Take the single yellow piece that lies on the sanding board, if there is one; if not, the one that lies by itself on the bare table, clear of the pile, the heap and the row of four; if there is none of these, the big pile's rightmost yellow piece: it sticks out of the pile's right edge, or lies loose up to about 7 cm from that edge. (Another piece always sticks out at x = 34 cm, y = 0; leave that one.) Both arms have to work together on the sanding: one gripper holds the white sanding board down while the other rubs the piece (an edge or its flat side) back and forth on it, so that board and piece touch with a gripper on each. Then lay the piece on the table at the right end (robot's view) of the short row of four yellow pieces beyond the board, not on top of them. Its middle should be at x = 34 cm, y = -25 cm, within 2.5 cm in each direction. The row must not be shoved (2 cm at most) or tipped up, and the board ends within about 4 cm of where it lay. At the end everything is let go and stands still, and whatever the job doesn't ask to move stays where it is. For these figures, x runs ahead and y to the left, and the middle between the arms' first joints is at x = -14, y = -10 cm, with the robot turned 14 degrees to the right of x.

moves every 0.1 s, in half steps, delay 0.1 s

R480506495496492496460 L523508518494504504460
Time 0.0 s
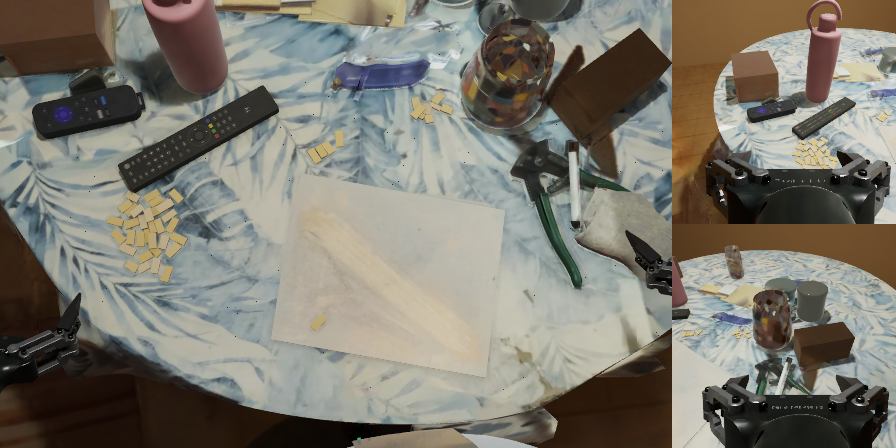C575 R590709309469557576592497540102e604669169 L422711292512559579599497487102e438663146

R461512489493482491460 L546516537487510509460
R449512488493478489460 L563510550487514511460e390506549
R468506494496486494460e549474511 L540504531494508506460e410482530
R468506492496486496460e555470516 L545510519492510505461
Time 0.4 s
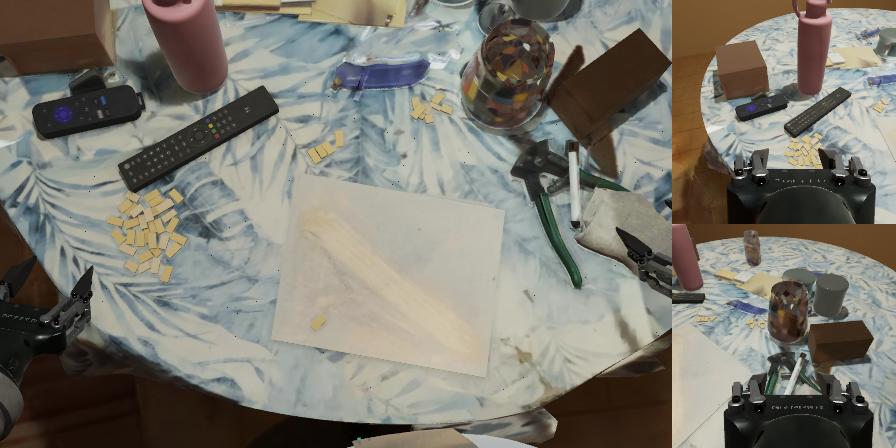C575 R583710308464562570587493550049e612667171 L430714299513566574598502482049e422661154

R461516485493480491460 L555520522485510509473
R449516486493478491467 L572520527483516511489e313412620
R466506492496486494480 L547516511490512505500
R468506494496486496494e548480529 L546514507492510505500
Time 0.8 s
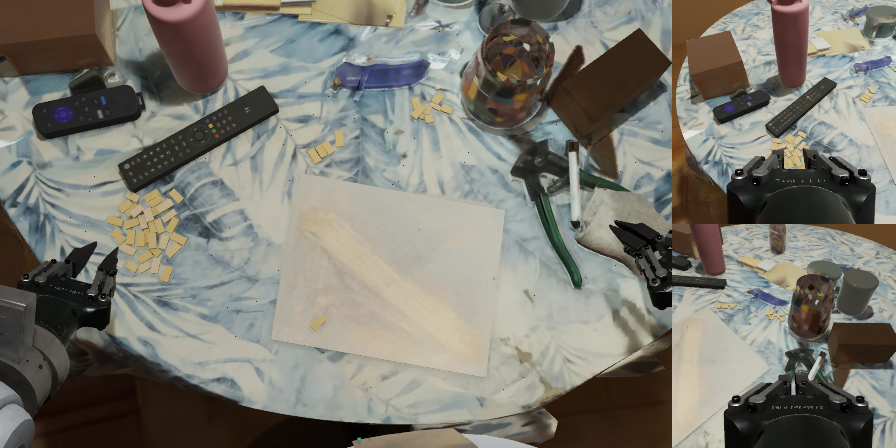C575 R576713306460566563580491560000e622663176 L440718304514573566597505474023e396650171

R461514491494480494500e565474545 L558522508487510507500e414464620
R453520485493476491500 L573522511485516509500e407460658
R471512490494486494500 L544512505491510507500
R470510494496486496500 L540512501492510505500
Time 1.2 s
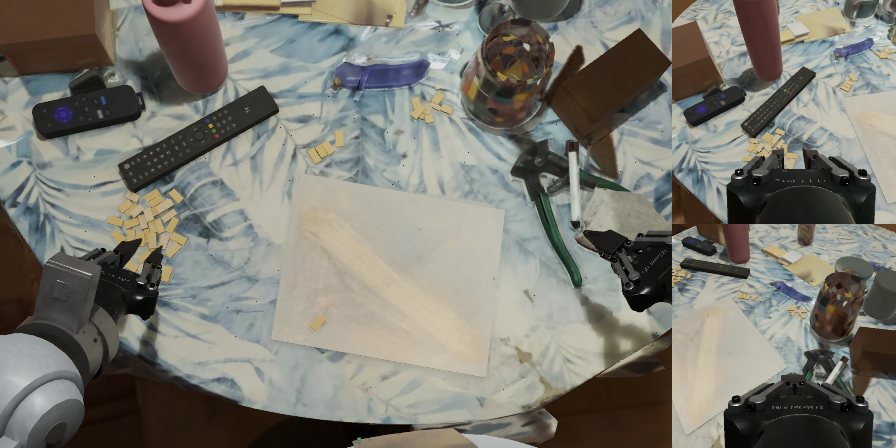C575 R569716304456571555571491569000e632659185 L450722305514579559594508468023e382645193

R462516491496480496500e554478558 L561522494486512505500e472502610
R457522489494476494500e565472575 L566524499485514509500e474500641
R475516490496486494500 L538518499491510507500e485494595
R474516492496486496500 L541522493489512509500e491496598
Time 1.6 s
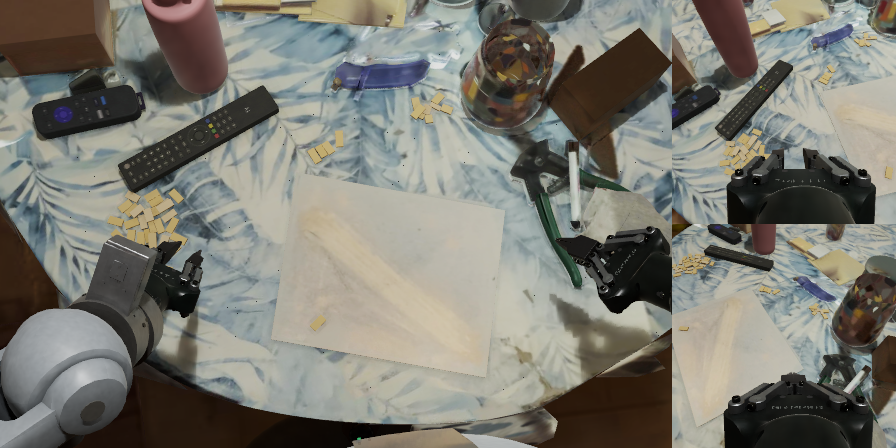C575 R563719303452574547562490578000e641656195 L462726304516584551591507460023e378646212

R465524490494480496500e543482571 L553528488485512509500
R461528491494476496500e550474592 L565530484485516507500
R478518495496484496500 L539520491492512505500
R480522495496484496500 L533520488492510505500e513500573
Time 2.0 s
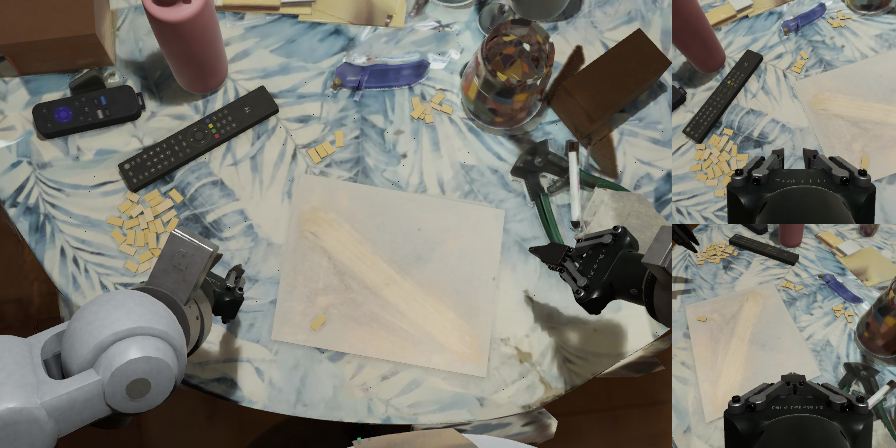C575 R557723302448577538551492586000e647653208 L472730301516589543587507452023e379647232

R472530492496480498500 L546528479487512507500e522506592
R468536492496476496500e528480590 L560532478485516507500
R482522497496486498500e523474568 L533520490492508503500
R488526497496486496500 L529524488492508503500
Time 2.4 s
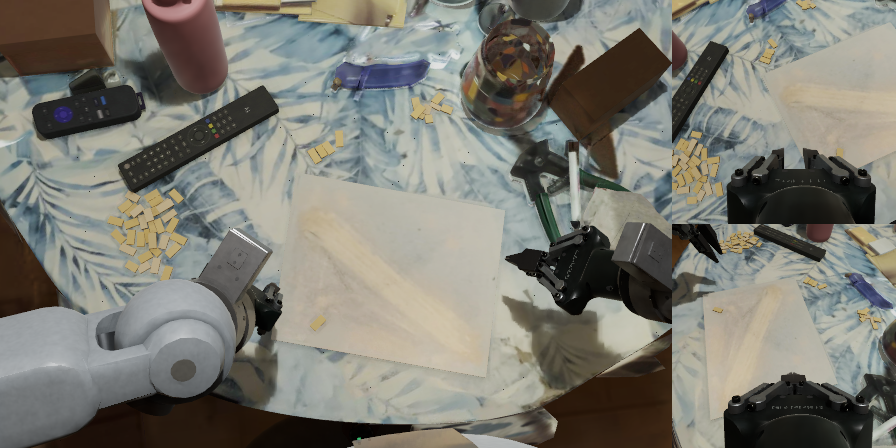C575 R551728301445578529539493592000e651652221 L482735297516593533583505444023e384649248

R482538495496480498500 L540534477488512505500e533506572
R478540495496478498500e497518550 L548536473486514505500e541506581
R488526501498486498500e500510536 L525524488492508505500
R492522501498488500500 L517524491494506504500
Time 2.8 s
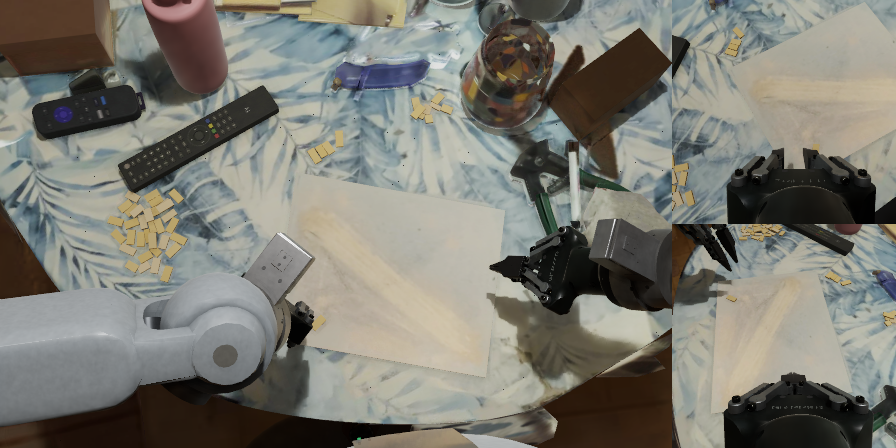C575 R548734300443580520527495596000e651654229 L490741292516596524578503438023e390650259

R494524500498488500500 L517526489494508502500e521490540
R494524500498490500500 L517526485492508501500e521482546
R494518500500492500500 L511520493496506504500
R496514502500494500500 L510518495496504502500
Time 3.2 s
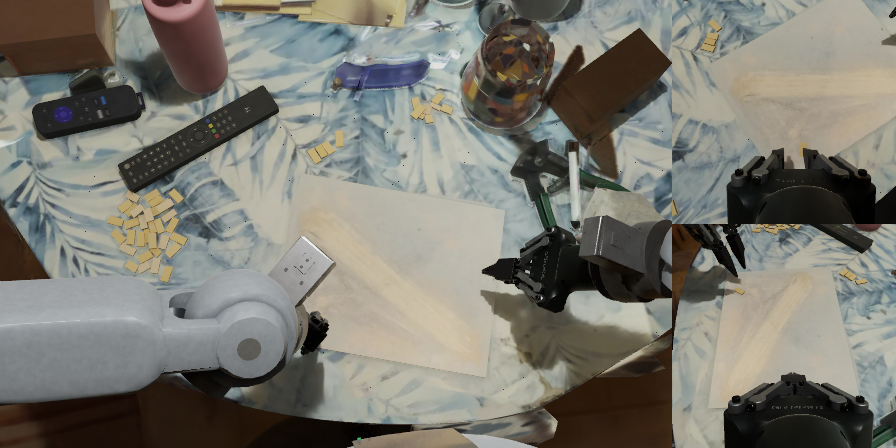C575 R547738300442580515519496598000e650656233 L494746290516597519575501434023e394648267

R496510500498496500500e499500518 L508516495e516480533
R498508502498496500500e501498518 L505514492496502502500e517470537
R500508500 L502508496
R500510500500496500500 L504510498498502502500
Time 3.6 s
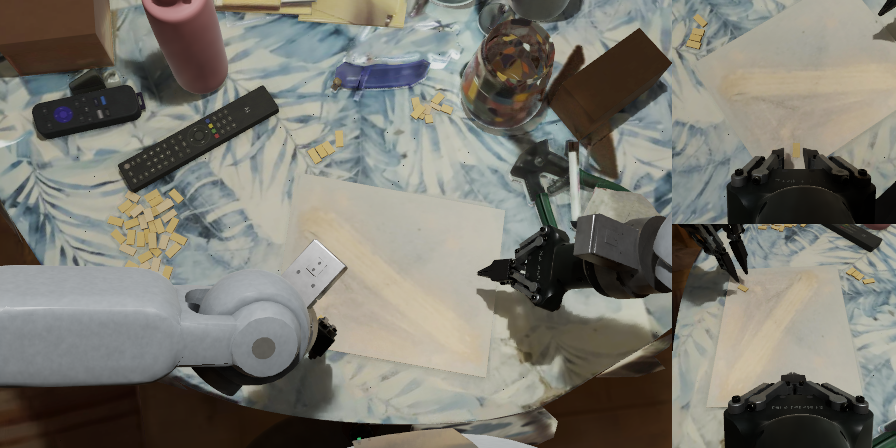C575 R546740300442580512517497599000e650657235 L495748288516597517574500432023e397645272

R496508500 L506510496498502500500e518474531
R498508502500496500500 L504510496496504500500e519464537
R498504500 L498506500
L498504502
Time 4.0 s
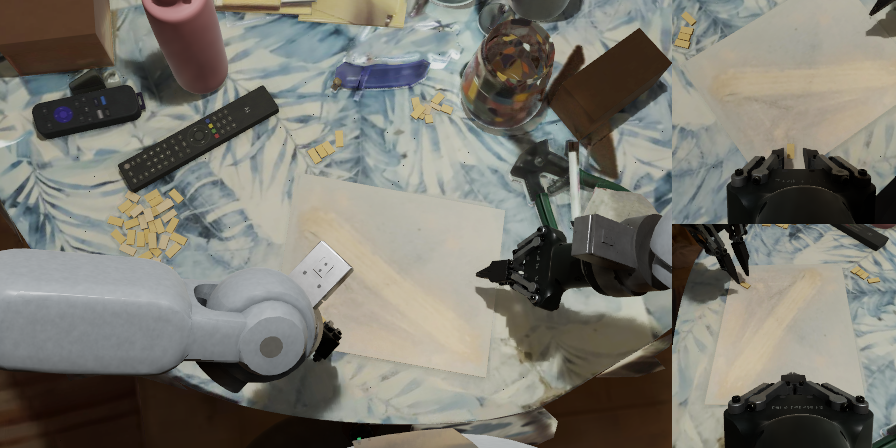C575 R546742300441580511514497599000e649658236 L496750287516598515572498431023e399642276

hold
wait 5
L498508502
L498514502500498502500
L498516500e516480523
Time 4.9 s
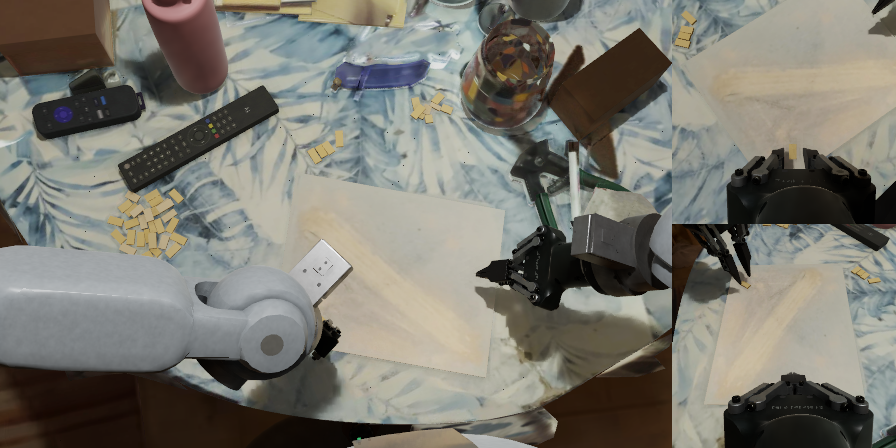C575 R546742300441580511514497599000e649658236 L496751288516598515573499431023e400641278

L498514498e518472527
L494508504
L496510500
L500512500e513482517
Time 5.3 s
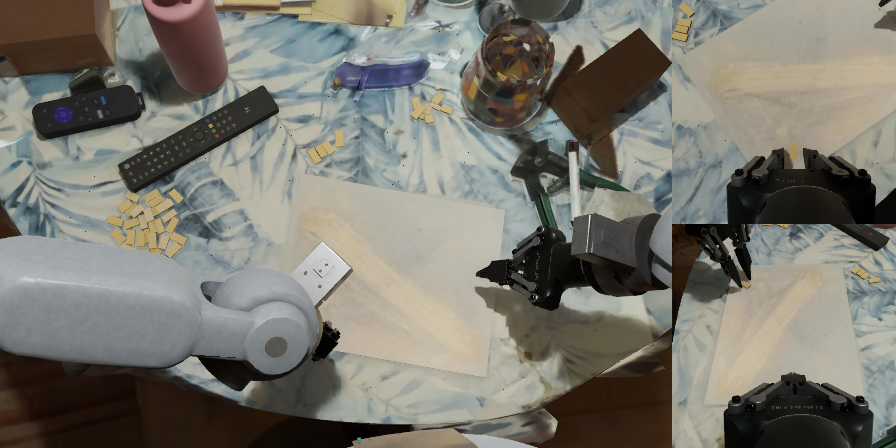C575 R546742300441580511514497599000e649658236 L496753288515598515573499431023e402638281

L500508498500500498477e513482517
L498504498500500500477
L496504496500498500487
L498502498500500500493
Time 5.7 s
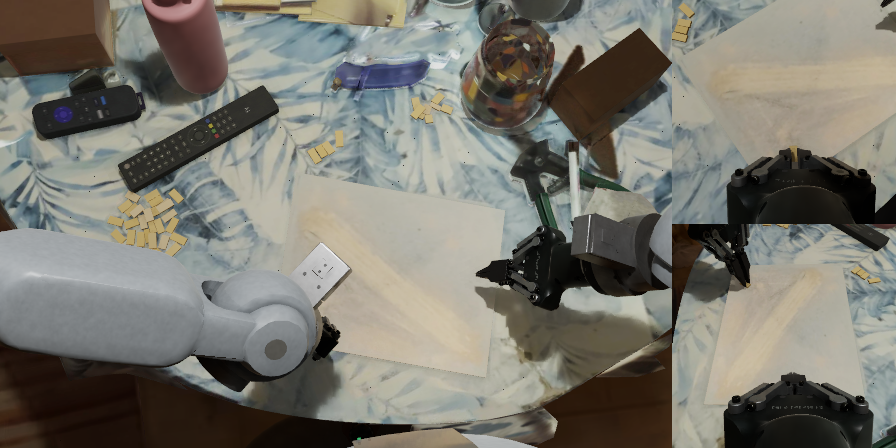C575 R546742300441580511514497599000e649658236 L496754288516598515573499432008e404636283

L498502496500500502493
L498502496498500502493
L498502496
L498500498
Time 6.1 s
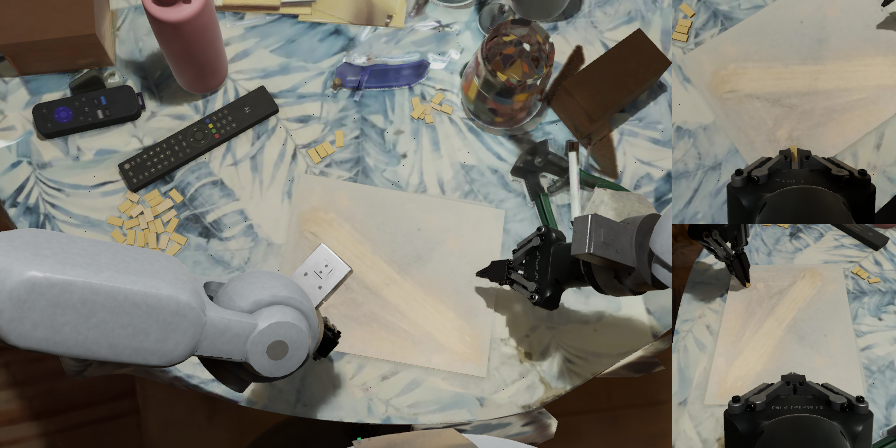C575 R546742300441580511514497599000e649658236 L496754288515598515573499432008e404636283

hold
Le505488508
Le505488508
hold
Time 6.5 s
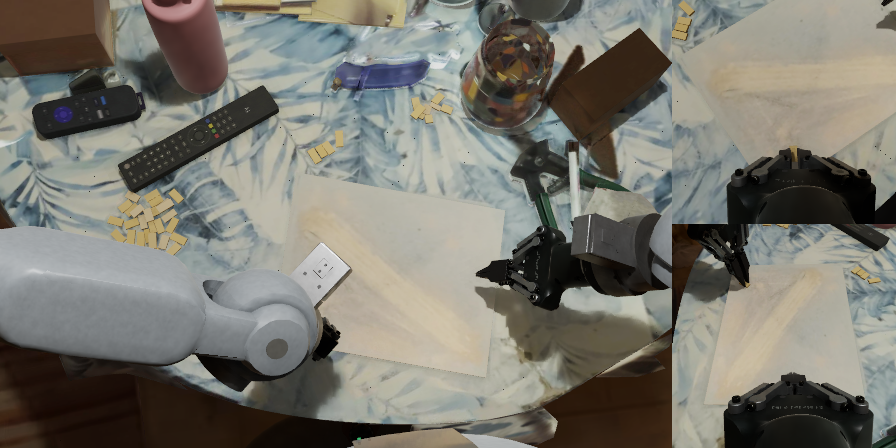C575 R546742300441580511514497599000e649658236 L496754288515598515573499432008e404635283

hold
hold
R500508500 L500488500
R500514500 L500476500
R500518500 L510462529513492493493
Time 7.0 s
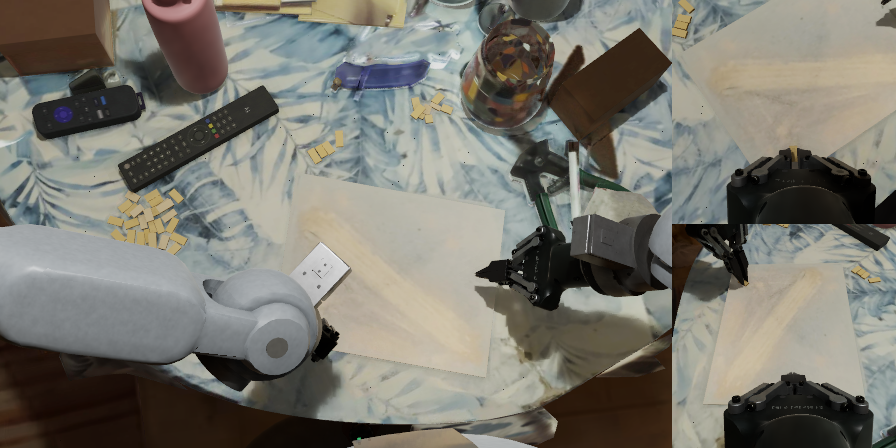C575 R546743300441580511514497599000e649659236 L495753287515598514573499432008e404635283

R500518500 L520456556523482488493e490488493
R500518500 L524468566525478486493e494504494
R500518500 L523480570523480486493
R500512502 L515492543513486491493
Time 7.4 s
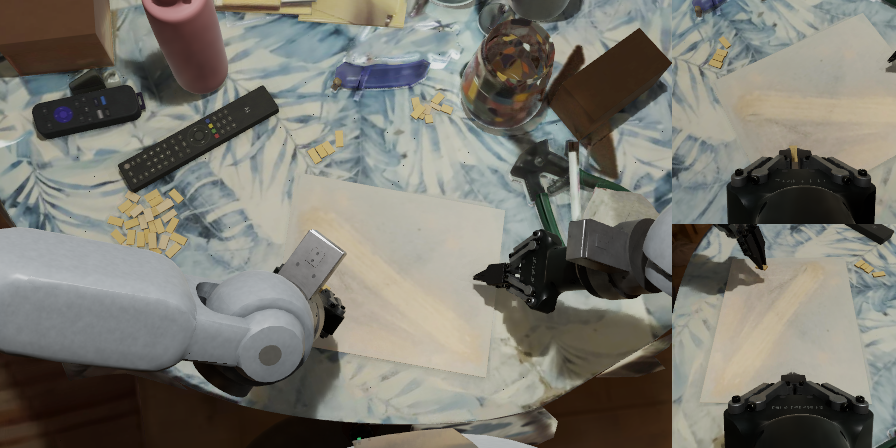C575 R546747300441580511514497599000e648661236 L499747300520593532582501443008e403635282

R500510502 L513498549515486491493
R500510502 L518498555517484489493
R500512500 L513500549515486491493
R500510500e501498508 L513506541513490491493e499530490
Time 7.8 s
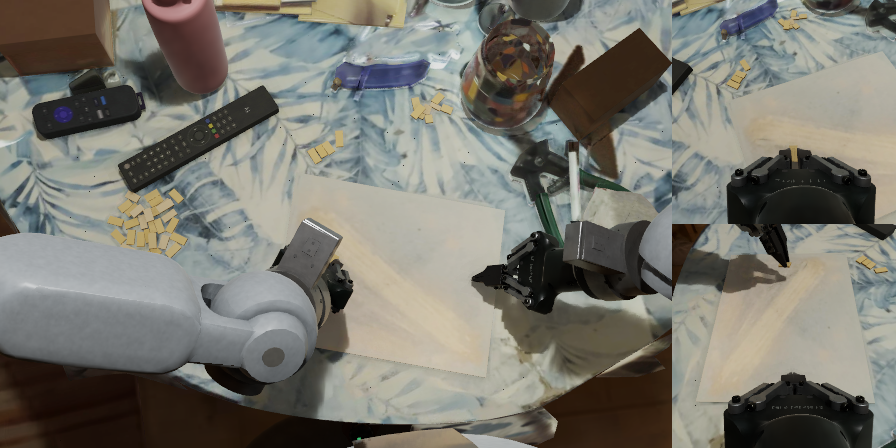C575 R546749300441580511514497599000e648662236 L501747309522588542588501452008e403639281

R500508500e501496510 L510512533511490491493e499534488
R502506500 L506514526509490491493
R502506500 L506508524509494493493
R502504502 L507506521508494495493
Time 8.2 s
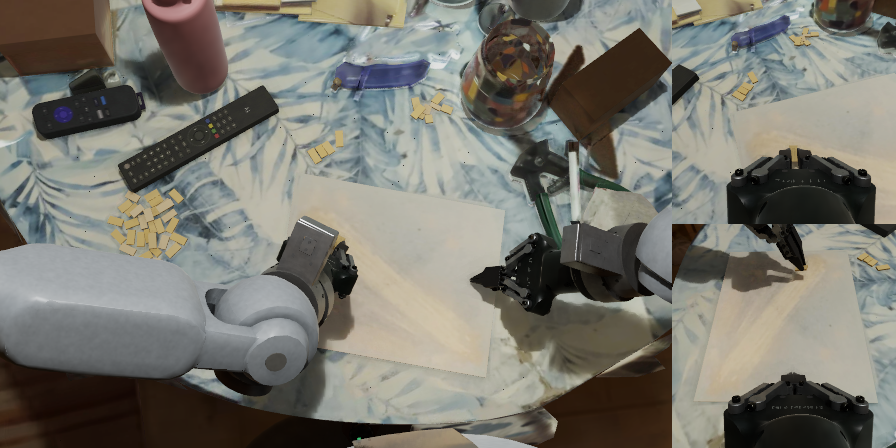C575 R546750300441580511514497599000e648662237 L502750314524584549590499457008e403644279

R500504502 L505504514506496496493
R500504500 L505504510504498496493
R502504498 L503504508
R502504498 L504508504
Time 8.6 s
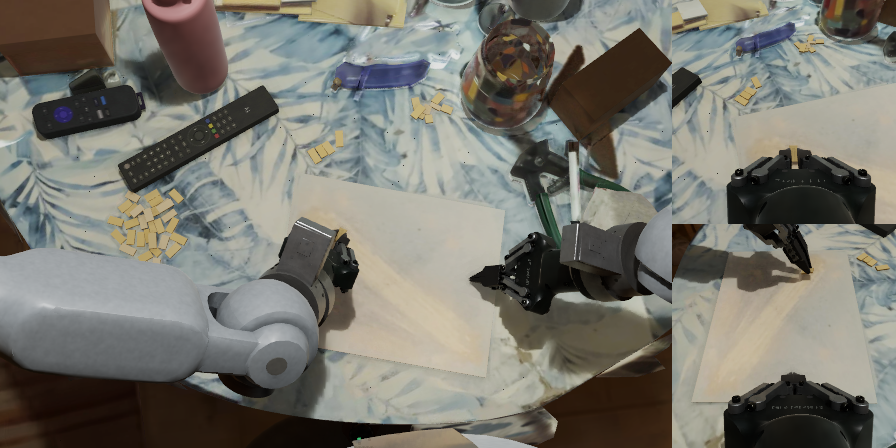C575 R545750300441580511514497599000e647662237 L503751316525582552591499459008e403646279

R502504498 L504510502
R502504498 L506506502
R502504498 L504502502
R502504498e504494506
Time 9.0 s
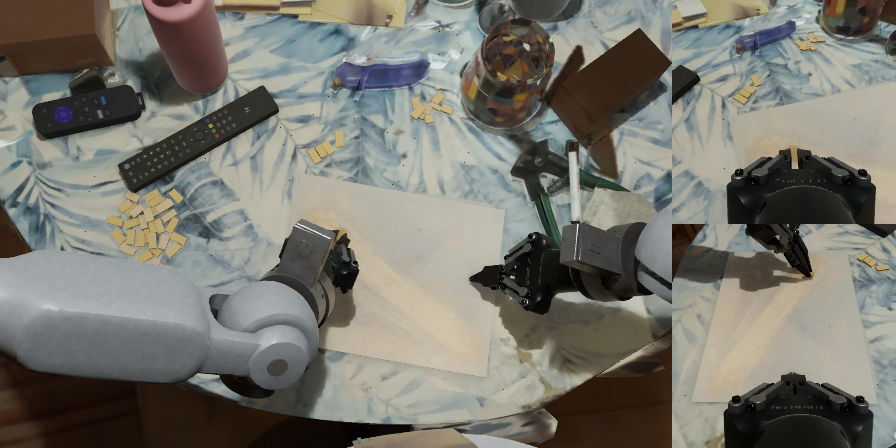C575 R545750300441580511514497599000e647662237 L503752316525581553591499459009e404647279

R502502498e504494506
R504502498
R504502498
R504502498
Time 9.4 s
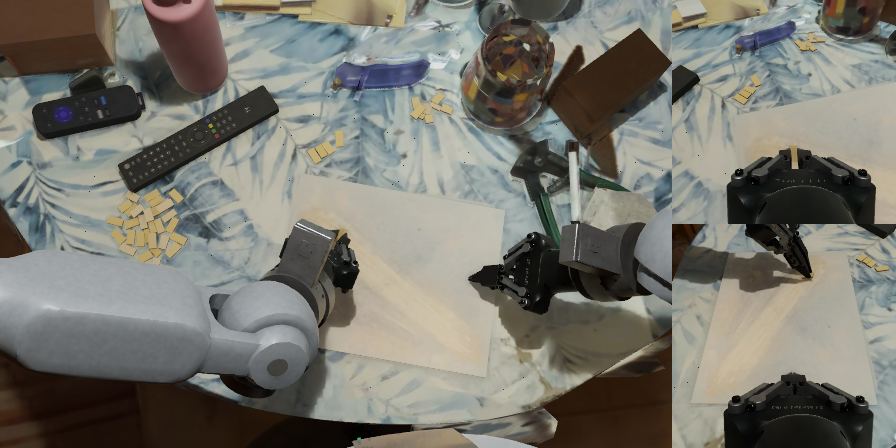C575 R545750300441580511514497599000e648662237 L503752317525581553591499459009e403647279

R504502498
R504502498
R504502498
R504502498
R504502498
R504502498
R504502498
R504504498 L493500481
R504506498 L485500463
R502506498 L495500484502500500493
R502506498 L515500519
R504506498 L523500542504500498492
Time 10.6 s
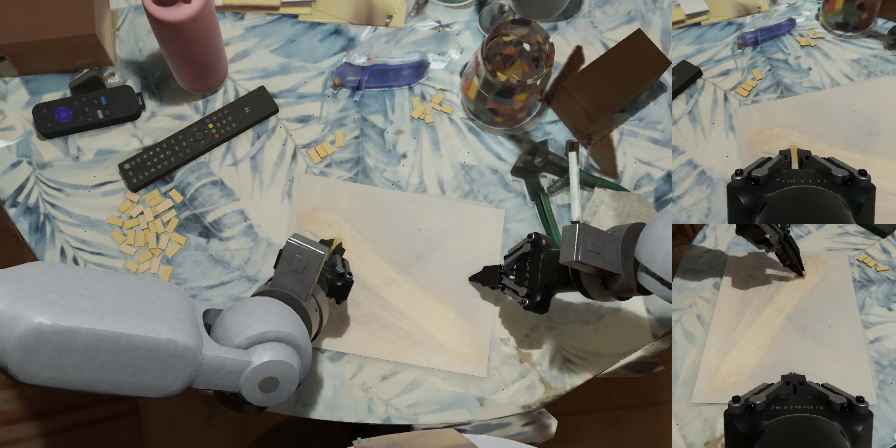C575 R545750300441580511514497599000e648662237 L503753315525581553591499459009e403648278

R504506498 L521498552e512512507
R502506498 L503496516504498498492e495512490
R502506498 L487496479504498496492
R504506498 L481498453
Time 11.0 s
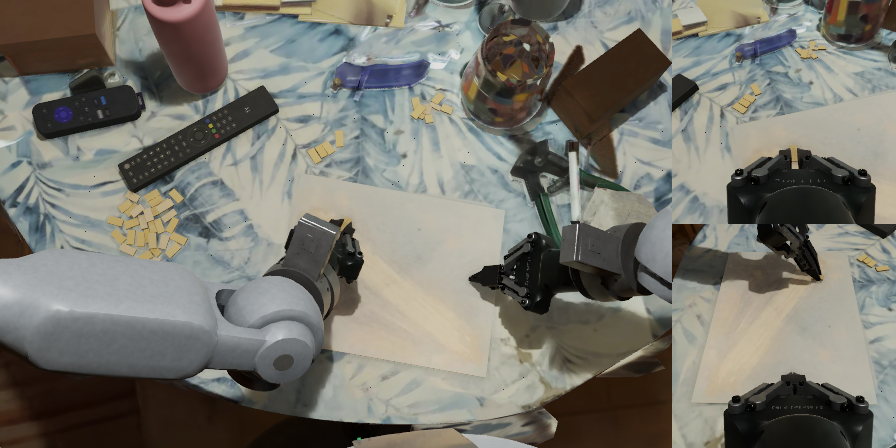C575 R545750300441580511514497599000e648662237 L503753318526579556591499459009e404650278

R504506498 L483496449502502498492
R502506498 L501496486
R502506498e503492510 L516496523502500498492
R504506498e503492510 L525496546e513512509
